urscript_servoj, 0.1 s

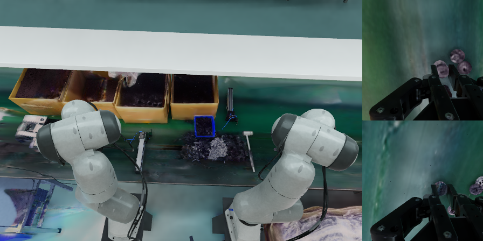R joints 2 16 -36 -151 31 161 13, 313 -574 22, 0 1 -100, 96 26 0, 19. L joints -21 13 48 -157 -34 162 -22, 314 527 29, 0 0 -100, -99 13 0, 20. Camera -99 29 1182, 48 1 -88, 4 -100 1
servoj([0.0280, 0.2757, -0.6286, -2.6439, 0.5400, 2.8132, 0.2233]) # right
rq_move(201) # right
servoj([-0.3670, 0.2193, 0.8459, -2.7375, -0.5920, 2.8345, -0.3873]) # left
rq_move(196) # left

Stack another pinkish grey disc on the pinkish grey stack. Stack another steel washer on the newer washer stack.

servoj([0.0254, 0.2807, -0.6235, -2.6447, 0.5436, 2.8239, 0.2221]) # right
rq_move(162) # right
servoj([-0.3579, 0.2242, 0.8358, -2.7343, -0.6011, 2.8349, -0.3797]) # left
rq_move(156) # left
